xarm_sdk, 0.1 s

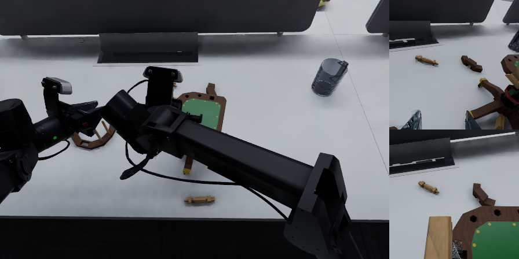R 412 73 199, 86 -14 -50, -19 -98 -4, 8. L 404 243 195, 74 -61 -28, -55 -79 27, 35. Camera 4 4 707, 54 2 -84, -1 -100 -3
right.set_servo_cartesian([412.4, 72.9, 199.4, -175.4, -60.2, -14.9])
right.set_gripper_position(76)
left.set_servo_cartesian([404.0, 243.0, 194.6, 135.9, -67.1, 7.2])
left.set_gripper_position(341)

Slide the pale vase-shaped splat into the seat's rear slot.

right.set_servo_cartesian([411.4, 73.9, 200.5, -174.5, -60.1, -16.6])
right.set_gripper_position(0)
left.set_gripper_position(348)
